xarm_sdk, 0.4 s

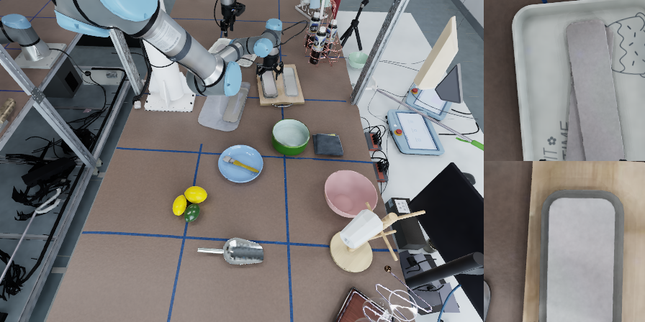R 520 98 44, 0 0 -100, 99 14 0, 83. L 273 438 116, 0 0 -100, -43 -90 0, 68. Camera 431 -1119 1007, -3 56 -83, 100 5 0
right.set_servo_cartesian([520.0, 97.6, 44.4, 179.9, 0.2, 97.9])
right.set_gripper_position(804)
left.set_servo_cartesian([272.9, 438.1, 116.3, 179.9, 0.0, -25.4])
left.set_gripper_position(664)

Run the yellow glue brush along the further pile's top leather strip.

right.set_servo_cartesian([517.7, 98.6, 43.2, 179.9, 0.2, 97.9])
right.set_gripper_position(803)
left.set_servo_cartesian([273.0, 438.4, 116.2, 179.9, 0.0, -25.4])
left.set_gripper_position(663)
